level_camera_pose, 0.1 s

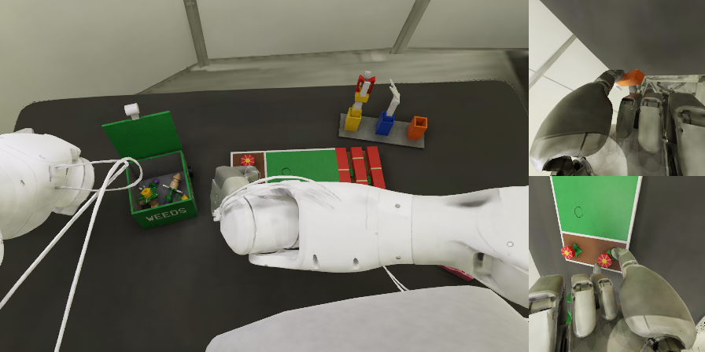R -28 698 303, 35 81 46, 78 2 -63, 37, tips -52 -67 199, -48 -112 199, -28 -73 100, -8 -77 94, 10 -85 84. L -420 646 351, -8 90 42, -97 1 -23, 16, tips -46 80 192, -46 105 190, -28 77 99, -7 79 94, 11 86 83. Camera 766, 0 89 45, 100 0 0
R493674326535581546578502437037t500500500i500500500m500500500r500500500l500500500 L395662338492590542403501477016t500500500i500500500m500500500r500500500l500500500

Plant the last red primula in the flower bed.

R496667326536581546578502437040i500501500 L395662338491590542403501477000
